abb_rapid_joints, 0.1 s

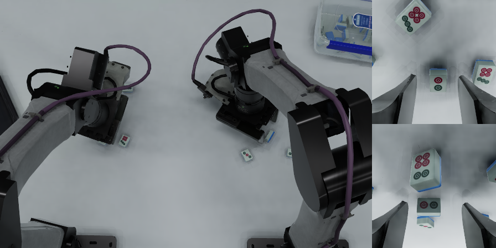R joints 20 107 67 -56 6 -38, 262 -173 22, -8 -13 -99, 85 -52 0, 53. L joints -12 85 44 -33 2 6, 249 172 24, 26 -10 -96, -33 -95 1, 40. Camera -10 -15 860, 32 1 -95, 2 -100 -1
T_ROB_R: MoveAbsJ [20.4,107.0,66.6,-56.3,5.6,-37.6], vmax, fine, tool0;
T_ROB_R: g_MoveTo 52.6;
T_ROB_L: MoveAbsJ [-12.4,84.9,44.3,-33.4,2.3,6.0], vmax, fine, tool0;
T_ROB_L: g_MoveTo 40.2;

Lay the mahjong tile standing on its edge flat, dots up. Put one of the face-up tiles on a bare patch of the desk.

T_ROB_R: MoveAbsJ [20.9,107.8,66.3,-58.3,6.5,-36.9], vmax, fine, tool0;
T_ROB_R: g_MoveTo 51.6;
T_ROB_L: MoveAbsJ [-12.8,85.5,44.1,-34.2,1.4,5.3], vmax, fine, tool0;
T_ROB_L: g_MoveTo 38.6;
